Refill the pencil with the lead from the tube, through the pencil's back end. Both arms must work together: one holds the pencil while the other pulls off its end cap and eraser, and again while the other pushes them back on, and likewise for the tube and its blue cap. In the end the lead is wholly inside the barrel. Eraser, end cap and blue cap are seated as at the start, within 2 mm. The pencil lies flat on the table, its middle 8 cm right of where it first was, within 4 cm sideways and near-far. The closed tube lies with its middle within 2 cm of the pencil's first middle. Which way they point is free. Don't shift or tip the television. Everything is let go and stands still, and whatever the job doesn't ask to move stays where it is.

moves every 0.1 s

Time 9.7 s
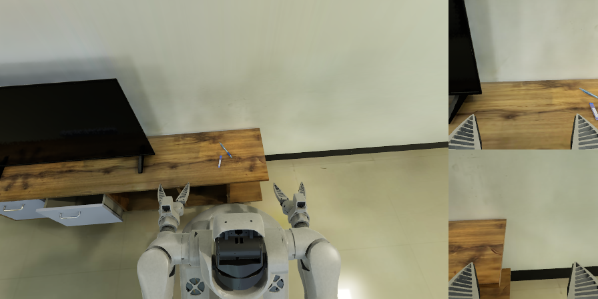C558 R572777379498538593600500502119e557721219 L439772372496533594600500504119e446720213

R497500502501499498460 L501502503498502500460
R494501505502498496460 L502503507496503501460
R487502510505495491460 L505505515491507502460
R483502515507493487460 L507507521488510502460
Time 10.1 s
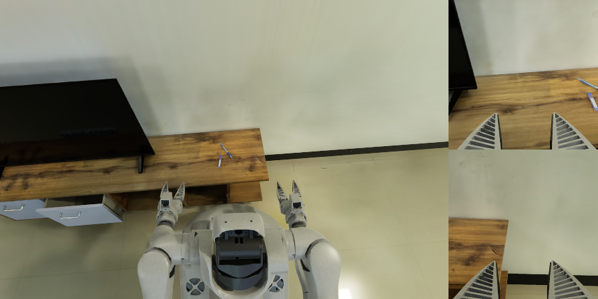C558 R569778381497534594599490507054e559723219 L439775375501543590600502497054e441728219

R479501518508492485460 L509505526487512502462
R477501519508492485474 L509504529486513503486
R477501519508492485490 L508504531488514503500e428547597
R486500512505495491500 L504498523491509503500e426509572
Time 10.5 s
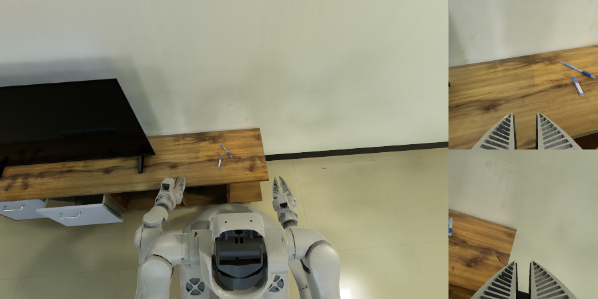C558 R560780386494525597594469514016e565730222 L443778384515557581598500482027e423749244

R486500512505495491500 L497503523488509506500e404473582
R481501516507493487500 L499508525484512506500e396447598
R477501519508492485500 L496509530480515508500e396428617
R477501519508492484500 L496509535476515509500e403402632
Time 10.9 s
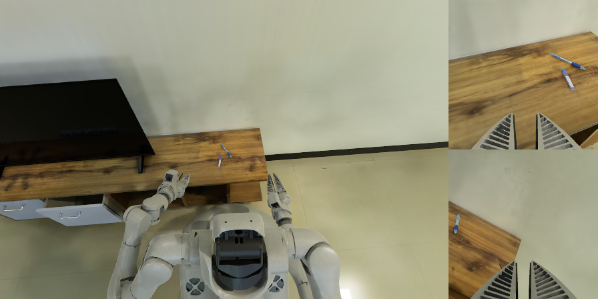C558 R553782391489518598585450519016e569737227 L449782390524566572595497470027e401741264

R477501519508492485500 L496508538474513511500e418375641
R479501517508492487500 L496505539475505512500e443359641
R482500515507493488500 L490505539477496514500e473384634
R484500512505495490500 L476503539481489515500e496420609
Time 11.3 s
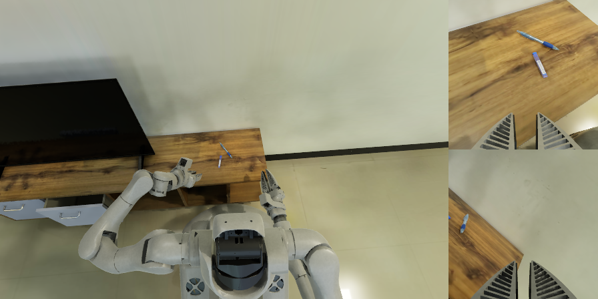C558 R546783397482511598572433521016e574744233 L463789395532581549590491457027e384718300

R485500512505495490500 L481500540483486515500e509426602
R485502513506494489500 L494499539484486513500e520416603
R485501513506494490500 L502498538485485512500e530410603
R484500513505495490500 L507499538483484513500e547398607
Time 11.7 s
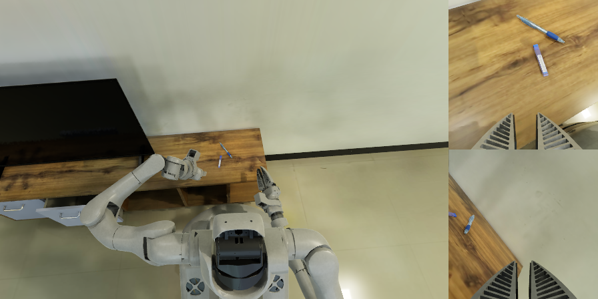C558 R540784401476506597559422520016e577749238 L470793399526589537592489462027e388705324

R484500513505495489500 L510501540482483515500e563399608
R487501512505495490500 L508502542482483517500e576401603
R486502512506494490500 L506503546483483520500e591406597
R483501513506494489500 L505501551484484521500e603416585
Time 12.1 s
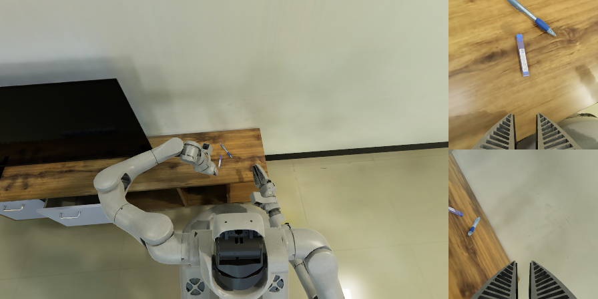C558 R534786405469503595545412517016e579754244 L482799401520597516595485473027e403692349

R484501512505495489500 L506497555488486520500e606432567
R484501514506494488500 L514495556493489515500e599459546
R483503516507493486500 L527499542496494507500e582487526
R487500512505495491500 L521505516496499503500
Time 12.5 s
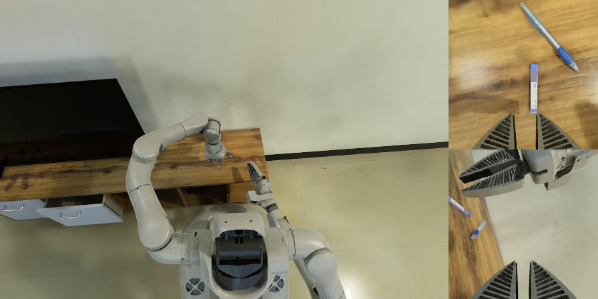C558 R528787410462501593528405513016e582758252 L487800417502600505599498488027e435679368

R486500512505495491500 L512506506
R482502512506494488500 L505508502
R486500511505495490500 L503507501e517494501
R489499510504496493500 L501504501e517489500
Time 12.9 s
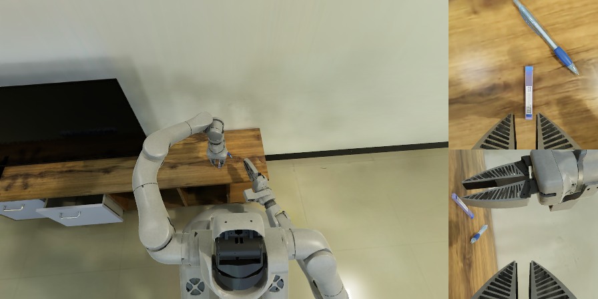C558 R523788414456500590515401507016e584761258 L489804418501600502599499487027e442679369

R489501508503496493500 L504495506
R490501507503496494500 L503496504
R491501506503497495500 L502499501
R492500505502498496500 Le508494499
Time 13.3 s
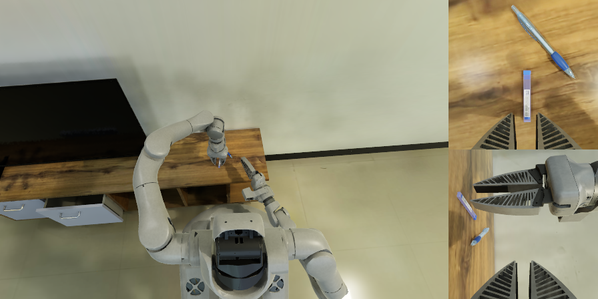C558 R520789416453500588506400504016e585762262 L489803418502600503599499487027e444677369

R494499504502498497500 Le509492499
R495500504502498496500 L502496503
R494501503502498496500
R494501503501498497500 L498501500
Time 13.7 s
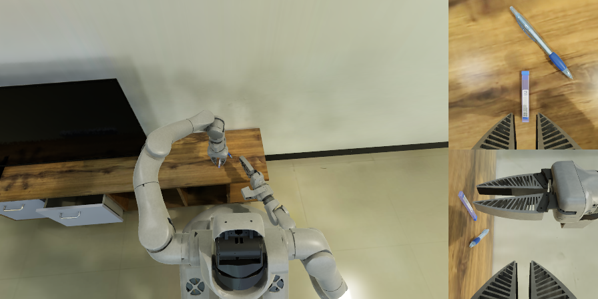C558 R518789418451500587502400501016e586763264 L490803419502600503599498487027e446675369

R496501503
R497500501
R497501500
R497501500
